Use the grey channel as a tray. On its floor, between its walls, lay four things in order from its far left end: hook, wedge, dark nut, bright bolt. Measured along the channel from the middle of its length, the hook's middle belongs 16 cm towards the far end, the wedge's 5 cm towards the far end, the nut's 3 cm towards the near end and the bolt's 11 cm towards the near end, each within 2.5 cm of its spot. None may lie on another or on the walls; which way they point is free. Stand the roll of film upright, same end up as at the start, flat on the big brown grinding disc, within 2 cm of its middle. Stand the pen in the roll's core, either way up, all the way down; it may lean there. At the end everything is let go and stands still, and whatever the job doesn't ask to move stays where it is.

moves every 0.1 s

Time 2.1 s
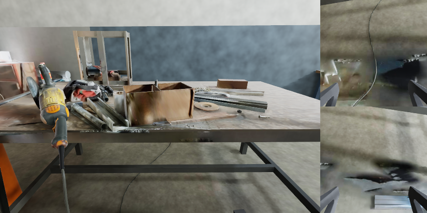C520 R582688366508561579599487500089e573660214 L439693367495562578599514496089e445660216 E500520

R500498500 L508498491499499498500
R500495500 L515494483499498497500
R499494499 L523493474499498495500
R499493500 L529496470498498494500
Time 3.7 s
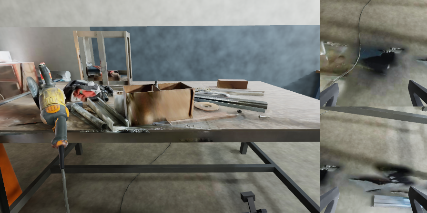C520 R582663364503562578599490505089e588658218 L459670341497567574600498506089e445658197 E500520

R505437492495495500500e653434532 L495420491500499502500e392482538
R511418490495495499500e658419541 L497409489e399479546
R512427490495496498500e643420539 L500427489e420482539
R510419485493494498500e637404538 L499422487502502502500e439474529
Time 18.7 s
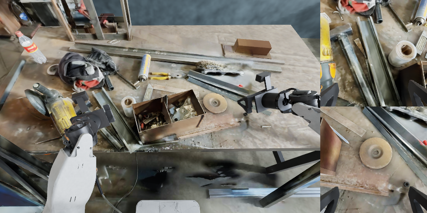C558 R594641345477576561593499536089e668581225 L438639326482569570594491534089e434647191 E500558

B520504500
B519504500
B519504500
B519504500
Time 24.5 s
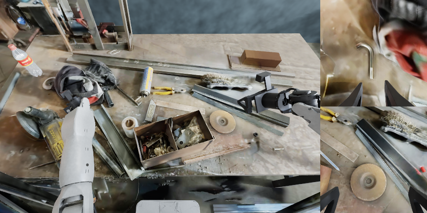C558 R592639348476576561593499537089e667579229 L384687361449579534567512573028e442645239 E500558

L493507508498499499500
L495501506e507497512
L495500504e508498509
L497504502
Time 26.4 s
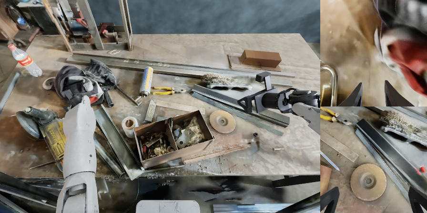C558 R592639348476576561593499537089e667579229 L380691364446579528565518573028e445643247 E500558

L493492501491498508500
L487495494489497511500e511494516
L482496489490497513500e513496512
L491500492494498507500
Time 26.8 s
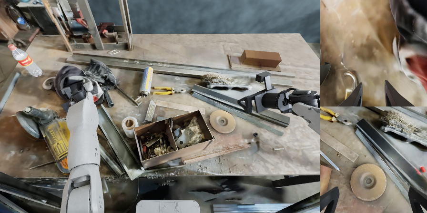C558 R592639348476576561593499537089e667579229 L374688362433573516558537572028e448641252 E500558

L495503491494496505494
L492503487492494507494
L494503490493495506500e521494515
L499499495492493505500e533488528
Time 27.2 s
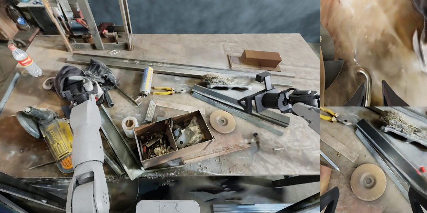C558 R592639348476576561593499537089e667579229 L369690356425567502548551571022e453640256 E500558

L507499496489490504500
L516501503489492502500
L517500505491493501500
L512502505495496500500
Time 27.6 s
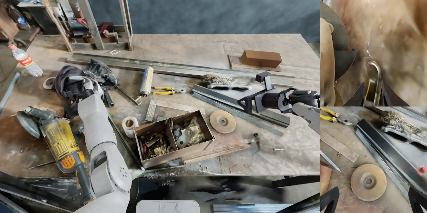C558 R592639348476576561593499537089e667579229 L371690354423562484537563568022e466632271 E500558

L506503504
L498502500499500501500e506491511
L493504494e506490511
L499503497
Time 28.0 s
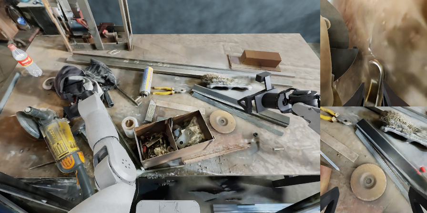C558 R592639349476576561593499537089e667579229 L370692351423561481535565567022e468628276 E500558

L505499506
L503497504
L500498501
L499498500
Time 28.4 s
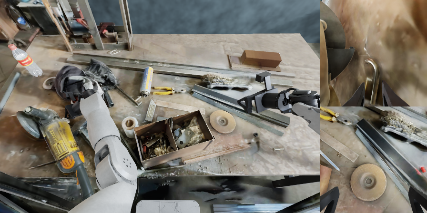C558 R592639348476576561593499537089e667579229 L371692354423562482536565567022e469628276 E500558

L499499500
L494504497
L488509494
L487511492
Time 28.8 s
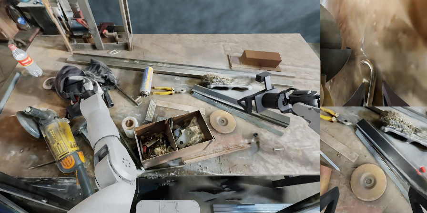C558 R592639348476576561593499537089e667579229 L370694354423562483537564567022e468628276 E500558

L485509491e496496505
L490507492e501494506
L498505496
L504504501
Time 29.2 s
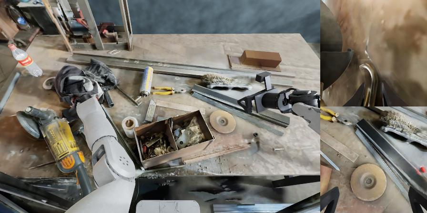C558 R592639348476576561593499537089e667579229 L366697350423561482536565567021e467627277 E500558

L502504499
L499503498
L498502497e503494506
L499501498e505493507
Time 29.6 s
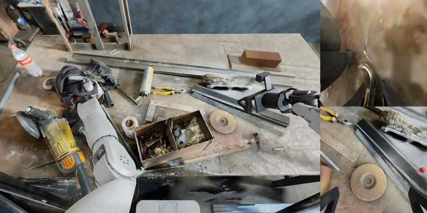C558 R592639348476576561593499537089e667579229 L365698349422561482535565567021e468627278 E500558

L502501500
L504501504501500499494
L503503503500500499494
L503503504500500499492
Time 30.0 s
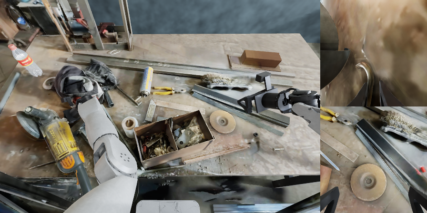C558 R592639348476576561593499537089e667579229 L366698350423561482536565567014e468625280 E500558

L502503503e501492508
L502502503e502491508
L502501502
L502500502500500500490
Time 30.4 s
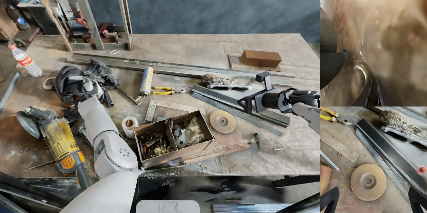C558 R592639348476576561593499537089e667579229 L366699351423562482536564568006e469623282 E500558

L502501499500500500490
L504493501
L506485502
L509481505e517491506
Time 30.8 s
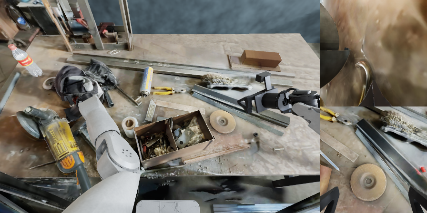C558 R592639348476576561593499537089e667579229 L368696352423561482536565567000e471623282 E500558

L511482506e518490507
L512485506
L509485508
L503491503
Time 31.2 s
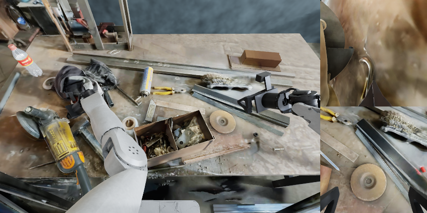C558 R592639348476576561593499537089e667579229 L371691354423562482536564567000e476621283 E500558

L500496500
L499498499
L499498499
L499498499
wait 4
L499492505501499500514
L498486510503498499507
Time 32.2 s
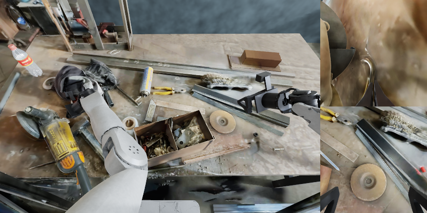C558 R592639348476576561593499537089e667579229 L371690354424562482536564568005e476620284 E500558

L495473519505497499509
L493463525507496499500
L490452523510494499508
L486447518511492499505e505471524
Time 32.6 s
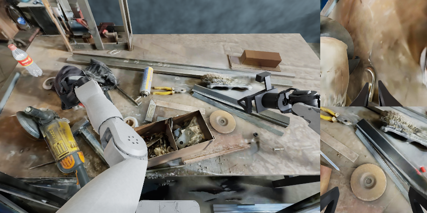C558 R592639348476576561593499537089e667579229 L368677361426565483532557576013e476614290 E500558

L485450512510492499506e506471522
L489454512510494499500
L496463513509496499500
L498476508506497499500
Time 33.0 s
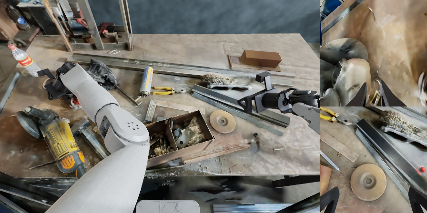C558 R592639348476576561593499537089e667579229 L363660365427567485525547585018e477606297 E500558

L499489504503499499500
L501498500e503491505
L502502499e503492504
L503499502
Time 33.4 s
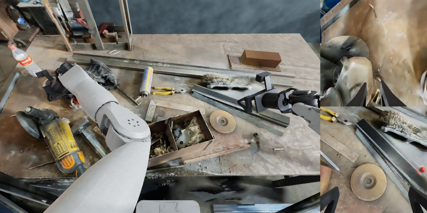C558 R592639348476576561593499537089e667579229 L363661363429568483525547585018e478604298 E500558

L502495506
L501495505
hold
hold
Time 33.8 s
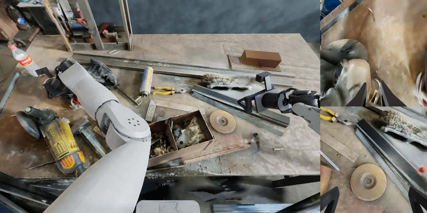C558 R592639348476576561593499537089e667579229 L363659365428568485525546585018e478603298 E500558

hold
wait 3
B505498500
B509495500
B513492500
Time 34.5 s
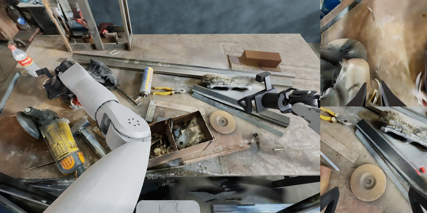C558 R592639349476576561593499537089e667579229 L363659365428568485525546585018e478603299 E500558

B515489500
B516488500
B516488500
B516488500
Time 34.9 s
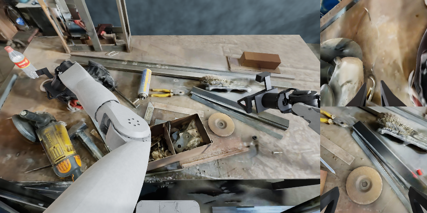C558 R595639347477576561593499536089e669580226 L366660364428568485526546585018e480604297 E500558

B516489500
B515489500
B515489500
B515488500
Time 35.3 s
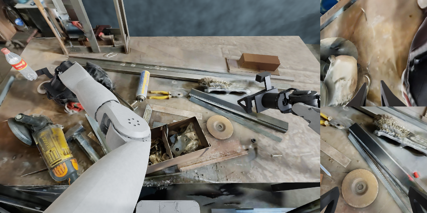C559 R599644342477576561594499535089e672584221 L371665362428568486527546585018e485609294 E500558

B516488499
B516488500
B516488500
B516489500
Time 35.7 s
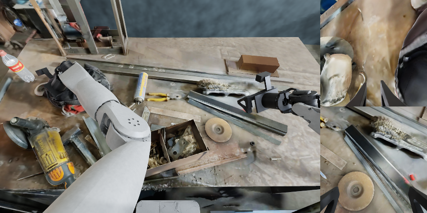C558 R595639347476576561593499537089e671579227 L366660361428568484525546585018e481603296 E500558

B516489500
B516489500
B516488500
B516488500
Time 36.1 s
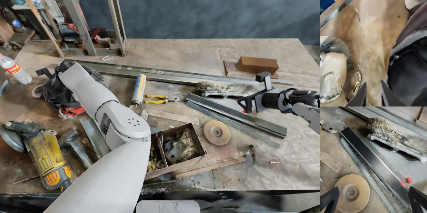C558 R594639347477576561593499536089e668579226 L365659364428568485526546585018e480603297 E500558

B516488500
B516488500
B516489500
B515489500
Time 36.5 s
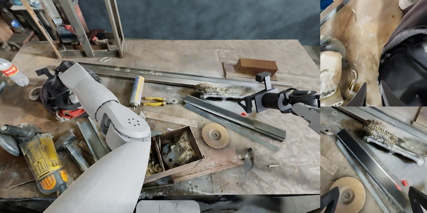C558 R596640346476576561593499537089e671581227 L367661361428568485525546585018e482605296 E500558

B515489500
B515488500
B516488500
B516488500
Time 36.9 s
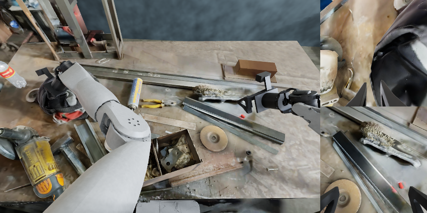C558 R593640347476576561593499537089e668581227 L364661363428568485525546585018e479605297 E500558

B516488500
B512491500
B508494500
B504497500
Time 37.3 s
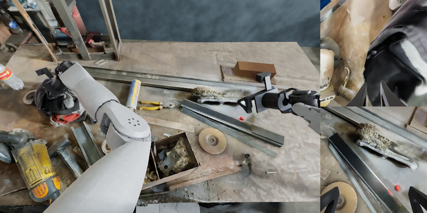C559 R594641346476576561593499537089e670581227 L366661362428568485525546585018e481605296 E500558

hold
hold
hold
L496501493500499500500
L491504485499498500500
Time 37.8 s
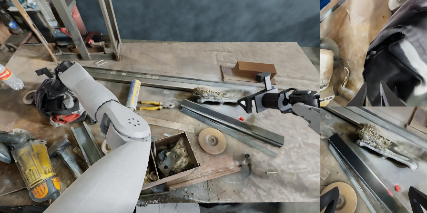C559 R594641346476576561593499537089e670581227 L365661361428568485525545586018e481606295 E500558

L485506474499497501500
L481510467498497501500
L484510471498497500500e499503497
L484510471498497500500e497500500
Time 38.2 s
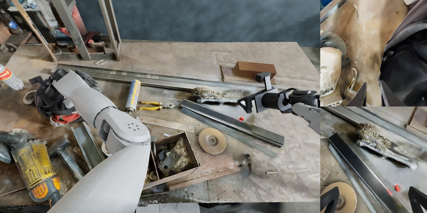C559 R594641346476576561593499537089e670581227 L359666350429568481522547586018e480609293 E500558

L483508472499496500500
L482503474499496502500
L484513471499495501500
L484519466498494501500
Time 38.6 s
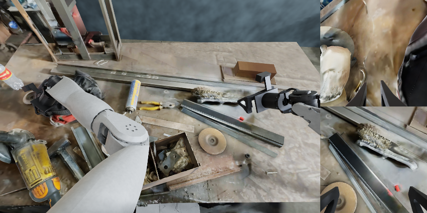C559 R594641346476576561593499537089e670581227 L354669341429567477516548586018e479610293 E500558

L487518471498495501500
L492520477498494501500e493498502
L496524479498493501500e492494505
L499525484498493500500
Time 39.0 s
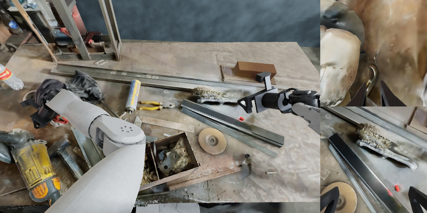C559 R594641346476576561593499537089e670581227 L351680329431565467507551586018e476611292 E500558

L499521489498494501500
L498512493499496501500
L496512493500497500500
L495514490499496500500e489493506
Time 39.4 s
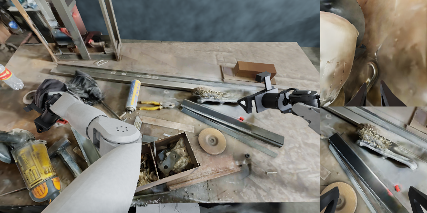C559 R594641346476576561593499537089e670581227 L351686326432563463502552585018e473611292 E500558

L495510492499497501500e490491507
L496508494499497500500
L495504498
L495506498500499500500
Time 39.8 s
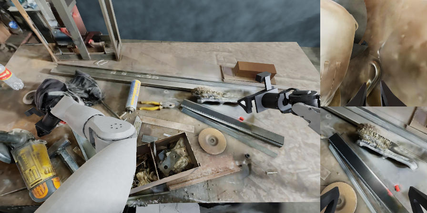C559 R594641346476576561593499537089e670581227 L350690324433562459499554584018e469610294 E500558

L495504497
L496505495500498500500e492493505
L497505495e492492506
L496505497
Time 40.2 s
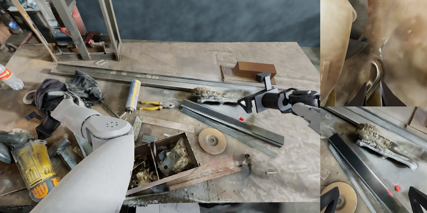C559 R594641346476576561593499537089e670581227 L349694321435563458497554584018e467609295 E500558

L494501501500499501500
L495501499
L497500497
L498499498
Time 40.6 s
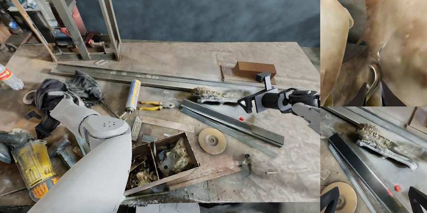C559 R594641346476576561593499537089e670581227 L348694321434562458497554584018e465609295 E500558

hold
hold
L499499498
L499499498
